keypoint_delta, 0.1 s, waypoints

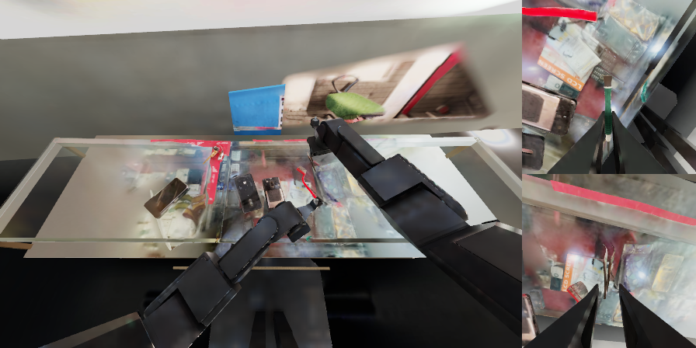R 217 555 427, -3 99 17, 97 -1 22, 29. L 101 577 141, 24 96 13, 52 -2 -86, 10. Base. Camera 611, -2 86 51, 100 2 0

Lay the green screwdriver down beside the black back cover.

R500501499490500499499502499 L497485523499498512508498494 B500500500
